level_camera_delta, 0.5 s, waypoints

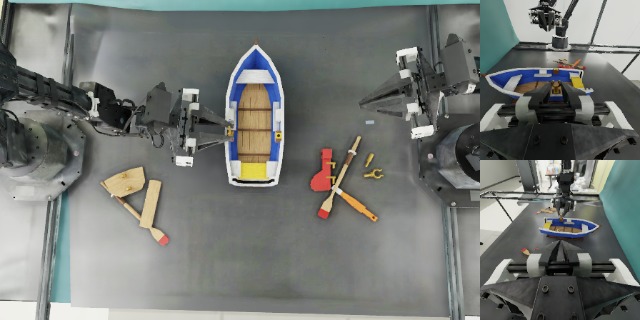R 208 641 217, -93 34 -11, -12 -2 99, 2. L -50 719 189, 98 18 -6, -6 -4 -100, 19. Camera 816, -3 98 18, 100 3 0

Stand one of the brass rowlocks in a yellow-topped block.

R500500500500500500501 L501509501500500500481
